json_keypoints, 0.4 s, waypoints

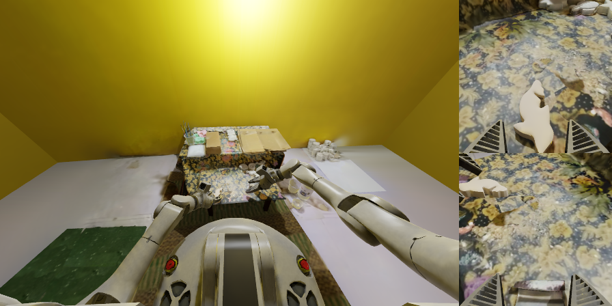R 573 -102 33, 21 61 -76, 94 -33 -1, 74. L 514 121 23, 61 -35 -71, -49 -87 1, 68. Base. Camera 42 24 756, 78 0 -63, 0 -100 -1
{"right": {"points": [547.4, -176.1, 124.0, 528.5, -86.7, 33.2, 617.1, -118.0, 32.6]}, "left": {"points": [440.6, 162.8, 108.6, 492.3, 82.5, 23.7, 535.4, 159.2, 23.0]}, "base": [0.0, 0.0, 0.000]}

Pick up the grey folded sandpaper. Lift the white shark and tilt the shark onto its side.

{"right": {"points": [550.3, -170.6, 116.2, 534.4, -81.8, 25.7, 617.1, -111.1, 25.1]}, "left": {"points": [448.2, 161.1, 102.7, 501.8, 83.4, 18.0, 541.9, 155.0, 17.5]}}
